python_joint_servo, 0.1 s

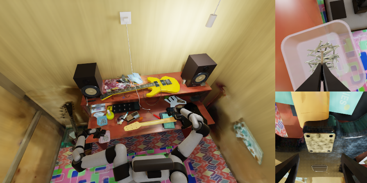R joints 46 152 40 -99 32 11 -51, 493 -404 134, 5 -29 -96, 99 13 1, 65. L joints -8 77 -20 -81 5 -36 -71, 337 407 61, -8 -47 -88, -99 17 0, 3. Camera -57 76 1228, 64 -4 -77, -6 -100 0
right.servo_j([0.800, 2.655, 0.696, -1.726, 0.562, 0.187, -0.898])
right.gripper.move(0.065)
left.servo_j([-0.133, 1.343, -0.354, -1.420, 0.092, -0.621, -1.246])
left.gripper.move(0.003)

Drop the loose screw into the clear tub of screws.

right.servo_j([0.798, 2.651, 0.698, -1.727, 0.560, 0.190, -0.901])
right.gripper.move(0.066)
left.servo_j([-0.130, 1.341, -0.349, -1.415, 0.083, -0.626, -1.244])
left.gripper.move(0.000)
